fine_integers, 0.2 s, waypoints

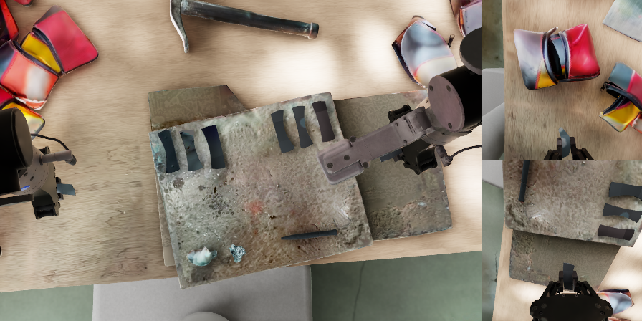R 317 -273 69, -2 0 -100, 93 37 -2, 15. L 267 197 53, -1 1 -100, 98 17 -1, 14. Camera 151 -7 857, 19 -6 -98, -2 -100 6
31681,-27320,6947,-17527,-25903,144,1479,26708,19711,5307,-20091,-23924,32,1442

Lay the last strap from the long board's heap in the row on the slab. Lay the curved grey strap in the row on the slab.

32152,-27335,8164,-17628,-26004,-16,404,27205,19544,6620,-20223,-24053,-66,464
